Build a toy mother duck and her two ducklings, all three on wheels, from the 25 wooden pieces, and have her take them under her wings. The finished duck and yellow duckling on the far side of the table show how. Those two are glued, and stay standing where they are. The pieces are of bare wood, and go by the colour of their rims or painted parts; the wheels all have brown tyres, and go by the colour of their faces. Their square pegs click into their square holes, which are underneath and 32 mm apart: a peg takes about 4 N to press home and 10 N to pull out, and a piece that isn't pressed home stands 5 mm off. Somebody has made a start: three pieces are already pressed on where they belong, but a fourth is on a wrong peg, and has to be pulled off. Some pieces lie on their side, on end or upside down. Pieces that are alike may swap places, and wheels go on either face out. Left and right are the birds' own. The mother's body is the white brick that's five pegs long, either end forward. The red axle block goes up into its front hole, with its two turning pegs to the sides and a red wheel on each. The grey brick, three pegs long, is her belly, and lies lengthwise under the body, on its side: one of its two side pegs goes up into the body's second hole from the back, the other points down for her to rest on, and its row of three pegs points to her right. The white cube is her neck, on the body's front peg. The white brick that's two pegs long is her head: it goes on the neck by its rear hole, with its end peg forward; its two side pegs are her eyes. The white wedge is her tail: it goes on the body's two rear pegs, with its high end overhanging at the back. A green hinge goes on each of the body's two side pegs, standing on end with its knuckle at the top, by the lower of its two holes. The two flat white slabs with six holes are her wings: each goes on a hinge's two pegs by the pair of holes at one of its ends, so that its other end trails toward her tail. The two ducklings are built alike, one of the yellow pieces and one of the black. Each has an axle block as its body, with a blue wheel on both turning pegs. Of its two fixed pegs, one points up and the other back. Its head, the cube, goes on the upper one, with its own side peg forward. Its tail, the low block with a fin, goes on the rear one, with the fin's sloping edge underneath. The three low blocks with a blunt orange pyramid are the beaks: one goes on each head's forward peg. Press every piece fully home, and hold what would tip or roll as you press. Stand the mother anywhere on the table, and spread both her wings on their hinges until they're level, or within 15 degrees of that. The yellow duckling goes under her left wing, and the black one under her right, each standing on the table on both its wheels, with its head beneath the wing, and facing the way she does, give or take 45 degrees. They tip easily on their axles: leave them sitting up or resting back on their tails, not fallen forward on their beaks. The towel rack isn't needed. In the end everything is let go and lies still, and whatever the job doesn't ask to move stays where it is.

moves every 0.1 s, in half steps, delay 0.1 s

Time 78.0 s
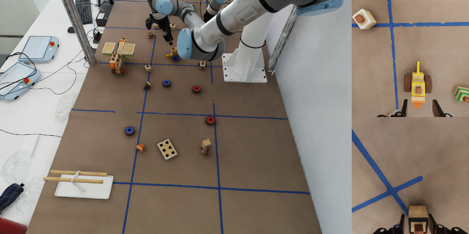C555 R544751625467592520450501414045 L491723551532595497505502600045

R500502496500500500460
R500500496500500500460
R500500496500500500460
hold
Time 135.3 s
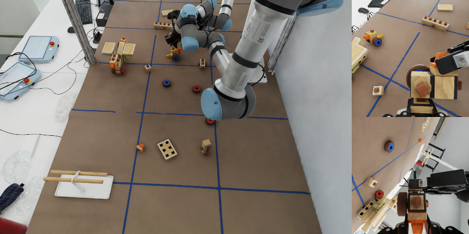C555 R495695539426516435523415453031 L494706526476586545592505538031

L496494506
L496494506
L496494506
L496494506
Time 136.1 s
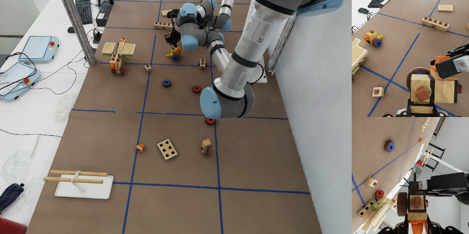C555 R495695539426516435523415453031 L493705527476586545592505538031

hold
hold
hold
hold
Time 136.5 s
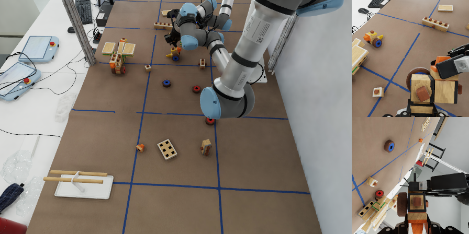C555 R495695539426516435523415453031 L493705527476586545592505538031

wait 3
L500498500502500498490
L498498502
L498496504
L498496504
L496496506
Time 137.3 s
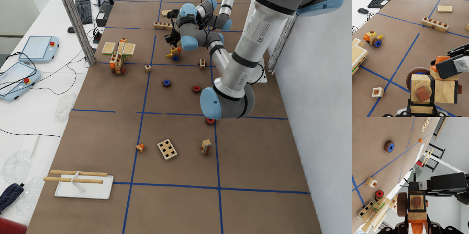C555 R495695539426516435523415453031 L493705527477586546592505538031

L496494506
L496494506
L496494506
L496494508
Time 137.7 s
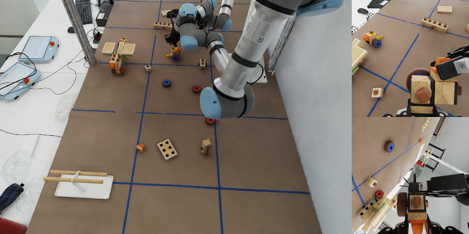C555 R495695539426516435523415453031 L493705527477586546592504538031

L496494506
L496496506
L500500500
hold
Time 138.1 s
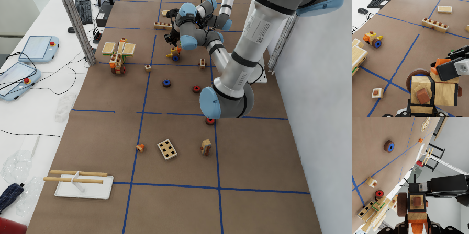C555 R495695539426516435523415453031 L493705527477586546592504538031

L500500498
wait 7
L500498500502502500490
L498496500
L498496502
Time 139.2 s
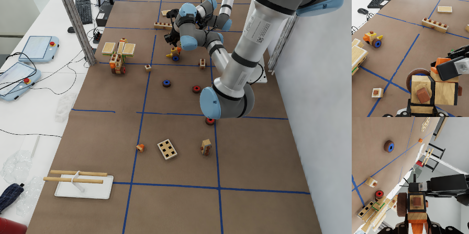C555 R495695539426516435523415453031 L493705527477586546592504538031

L498496502
L496496504
L496496504
L496496506
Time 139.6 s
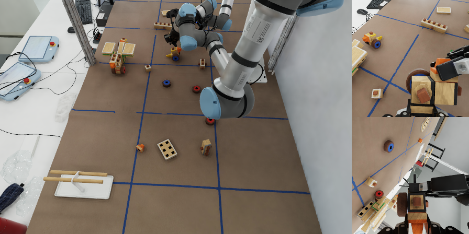C555 R495695539426516435523415453031 L493705527478586547593504537031

L496496506
L496496504
L498498504
L498498502
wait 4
L498498502500500500514
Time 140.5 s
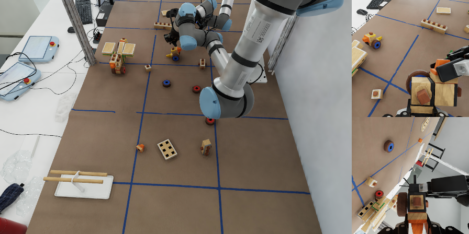C555 R495695539426516435523415453031 L493704528478585547593504537031

L498498502500500500514
L498498502500500500514
L498498502500500500514
L500494498500500500509
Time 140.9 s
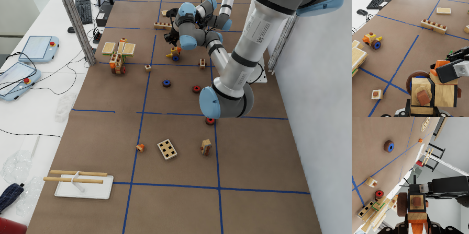C555 R495695539426516435523415453031 L493704528478585547593504537040

L502492494
L507476484
L511460475
L511458445492508498500
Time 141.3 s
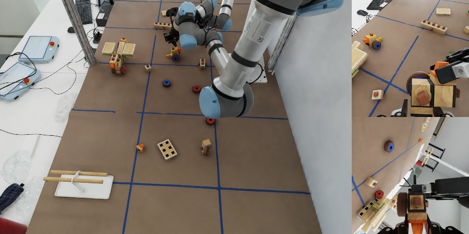C555 R495695539426516435523415453031 L493703528478585547593504537045

L508462418484516497500
L493512390468532496520
L480558369454544492520
L465604360443554491520
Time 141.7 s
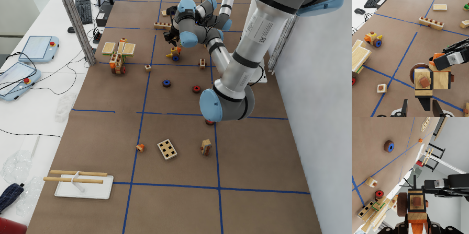C555 R495695539426516435523415453031 L493699519481588543595505531045

L457634356437560489520
L453650360437560487505
L454652368439560487500
L459642388447552489500
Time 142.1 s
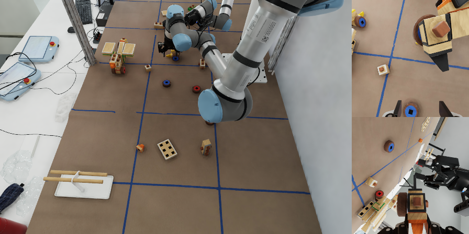C555 R495695539426516435523415453031 L489713503493597523600506506065

L465634404455544490500
L475612431468532494500
L484594453478520495500
L491570472486512499500
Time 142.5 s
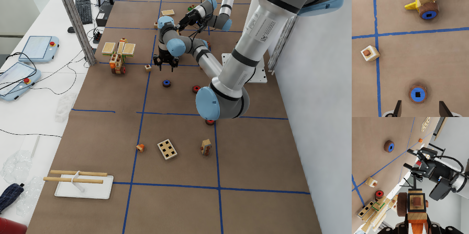C555 R495695539426516435523415453031 L484729491499600504599502486065

L499552486492506498500
L502532492
L502520496
L502512498
